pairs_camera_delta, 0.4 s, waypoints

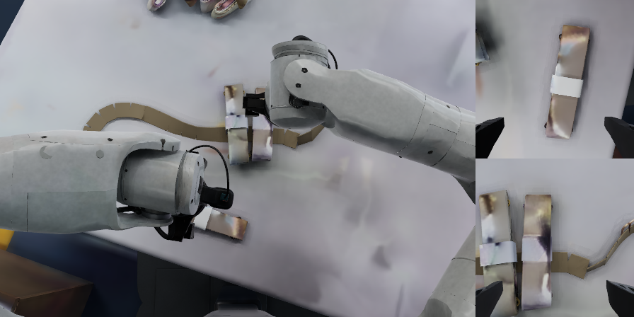R 83 -87 740, 1 1 100, 100 4 -1, 80. L -84 79 702, 6 23 97, -16 96 -22, 80. Camera 869, 0 -24 -97

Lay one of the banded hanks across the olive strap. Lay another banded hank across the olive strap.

R: position x=-21 y=+4 z=+3 rotation rx=-3.6 ry=+0.0 rz=+1.2 | L: position x=+16 y=+25 z=-1 rotation rx=-0.8 ry=-1.2 rz=+8.5
